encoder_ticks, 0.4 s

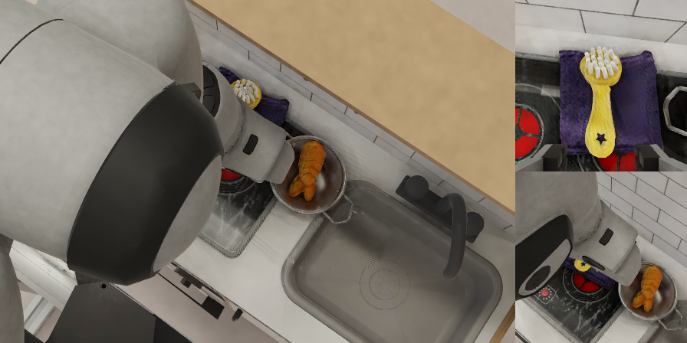R joints 3 28 3 -158 4 194 39, 376 35 108, 13 2 -99, 13 -99 0, 48. Camera 198 -151 1107, 17 12 -98, 57 -82 0
2083,2372,2079,251,2093,4254,2491,48

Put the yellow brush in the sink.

2085,2452,2077,293,2091,4293,2492,48
